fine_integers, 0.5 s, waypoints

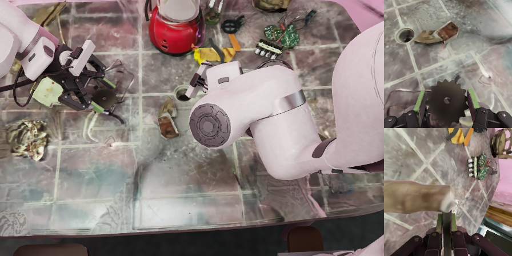R 413 -187 118, 56 -38 -74, 60 -44 67, 14. L 453 165 59, -24 -66 -71, -94 35 0, 66. Camera -7 -4 854, 42 -5 -90, -4 -100 4
41323,-18692,11807,21823,11185,4540,1439,45330,16487,5892,13950,-20062,5703,6622

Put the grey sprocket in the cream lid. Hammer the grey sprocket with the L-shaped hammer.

44070,-20635,8911,24853,11089,2916,0,48027,23869,6721,16956,-18652,6204,2609
